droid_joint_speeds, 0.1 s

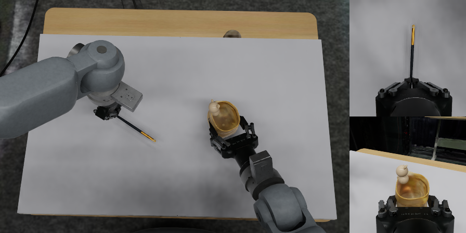R joints -88 70 9 95 10 -9 0, 419 -111 70, 80 32 -50, 37 -93 0, 66. L joints 18 -53 53 -81 23 20 68, 432 161 46, 0 0 -100, -86 50 0, 4. Camera 98 3 1115, 30 1 -96, 2 -100 0

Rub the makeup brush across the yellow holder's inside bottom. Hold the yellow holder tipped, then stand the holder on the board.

[0.00, -0.01, -0.02, 0.00, -0.02, 0.01, 0.02, 0.74, 0.00, -0.01, 0.01, 0.01, 0.00, -0.01, 0.00, 1.00]
